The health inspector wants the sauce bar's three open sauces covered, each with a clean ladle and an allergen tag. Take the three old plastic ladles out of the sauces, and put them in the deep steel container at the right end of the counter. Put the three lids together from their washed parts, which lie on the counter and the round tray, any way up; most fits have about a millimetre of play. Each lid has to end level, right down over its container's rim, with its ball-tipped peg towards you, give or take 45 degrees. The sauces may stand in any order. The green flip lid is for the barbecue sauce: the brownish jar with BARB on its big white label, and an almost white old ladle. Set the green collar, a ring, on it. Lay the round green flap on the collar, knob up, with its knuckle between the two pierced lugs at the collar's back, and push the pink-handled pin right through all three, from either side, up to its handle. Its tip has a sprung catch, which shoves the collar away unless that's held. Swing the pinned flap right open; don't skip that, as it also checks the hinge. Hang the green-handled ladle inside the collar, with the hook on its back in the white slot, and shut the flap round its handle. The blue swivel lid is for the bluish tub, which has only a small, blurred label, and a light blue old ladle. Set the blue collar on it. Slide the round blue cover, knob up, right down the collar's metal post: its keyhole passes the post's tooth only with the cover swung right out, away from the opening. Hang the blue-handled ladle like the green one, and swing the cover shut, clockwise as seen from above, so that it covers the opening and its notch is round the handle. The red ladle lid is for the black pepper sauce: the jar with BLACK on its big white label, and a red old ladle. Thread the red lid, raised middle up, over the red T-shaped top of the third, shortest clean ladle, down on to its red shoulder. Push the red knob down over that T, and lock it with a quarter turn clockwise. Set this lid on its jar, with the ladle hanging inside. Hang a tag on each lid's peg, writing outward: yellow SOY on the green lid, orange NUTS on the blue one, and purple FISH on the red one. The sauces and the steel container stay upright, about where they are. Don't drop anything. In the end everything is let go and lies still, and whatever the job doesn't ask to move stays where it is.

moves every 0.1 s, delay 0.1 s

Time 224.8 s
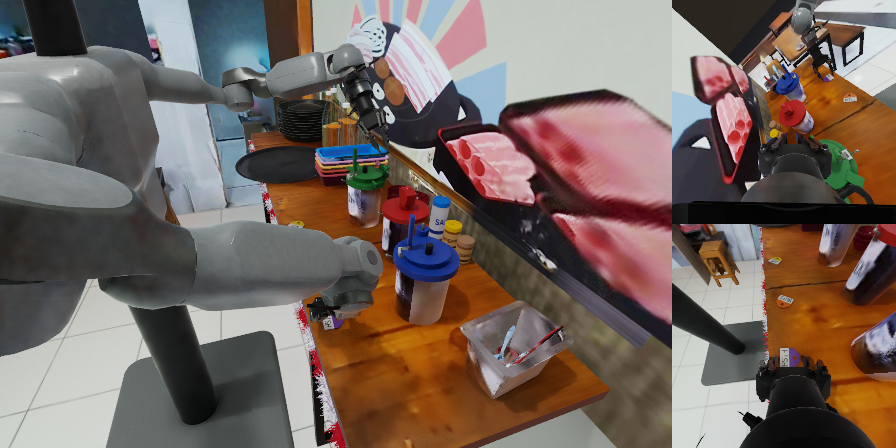C532 R500645384490587548598501519060e448531294 L537581477536570438414550508022e425549529

R500502500
hold
R499502499500499500460
R499501499500499500460
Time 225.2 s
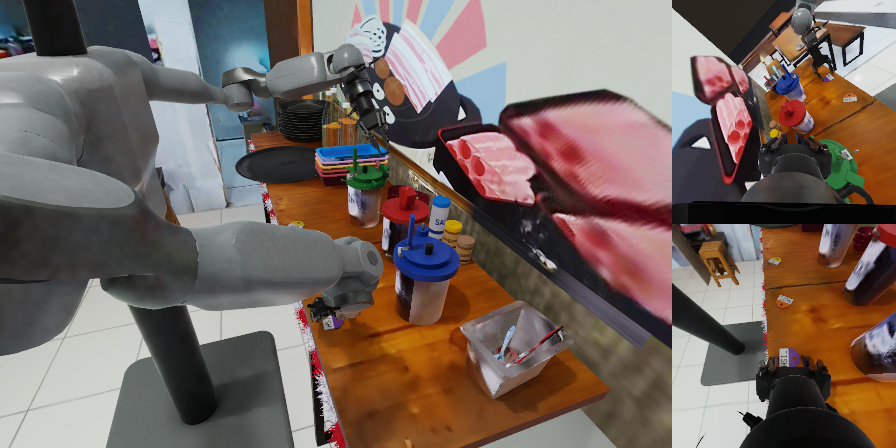C532 R500645384490587549598501519055e449531294 L537581477536570438414550508022e425549529

R498502498500500500460
R498502498499500500460
R498502498499500500460
R498502498499500501460
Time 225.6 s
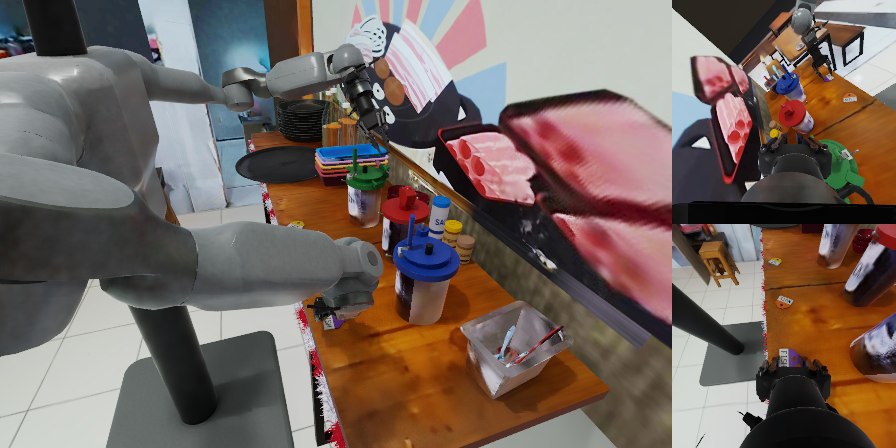C532 R500645384490587549598500519047e449531294 L537581477536570438414550508022e425549529

R498502498
R498502498
R498501498
R498501498
R500500500
hold
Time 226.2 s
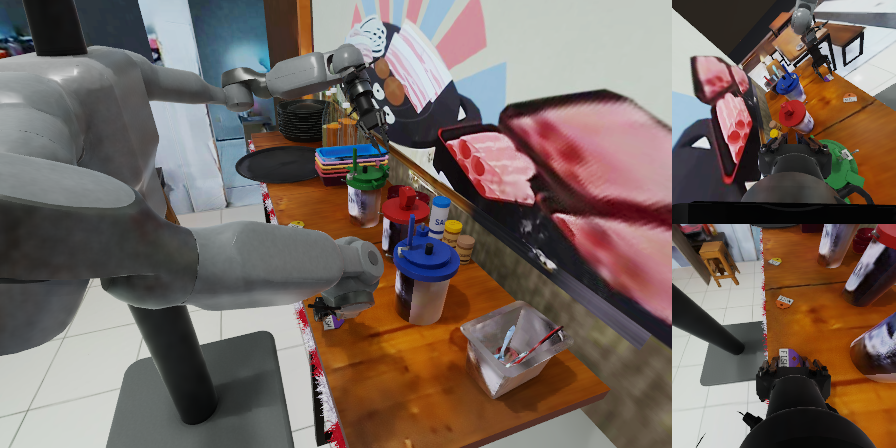C532 R500645384490587549598501519047e449531294 L537581477536570438414550508022e425549529

hold
hold
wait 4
R500488499
R500476499
